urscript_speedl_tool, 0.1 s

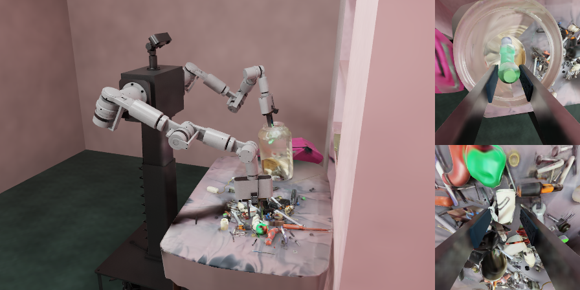R 167 865 1471, 10 100 -1, -99 10 5, 45. L 299 638 2027, 20 97 -15, -37 -7 -93, 31. Camera 919, 0 34 94, 100 0 0

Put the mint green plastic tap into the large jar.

speedl(in_tool([0.000, 0.000, 0.000, 0.00, 0.00, 0.00]), a=5) # right
rq_move(132) # right
speedl(in_tool([0.006, -0.003, 0.010, 0.00, 0.00, 0.00]), a=5) # left
rq_move(188) # left
